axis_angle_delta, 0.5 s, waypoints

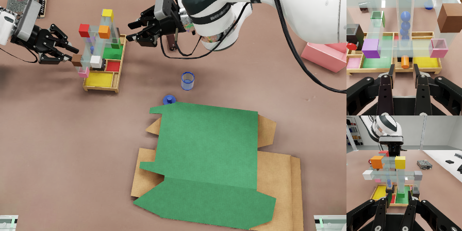R 591 112 149, 8 89 -44, 100 -9 0, 43. L 551 302 87, -7 -79 -61, -100 9 0, 32. Camera 20 -6 834, 40 -1 -92, -1 -100 1

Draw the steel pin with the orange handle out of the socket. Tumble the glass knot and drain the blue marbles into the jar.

right position: 0.3 3.1 -1.7; gripper: 4.4
left position: -0.2 -1.4 -1.2; gripper: 3.2
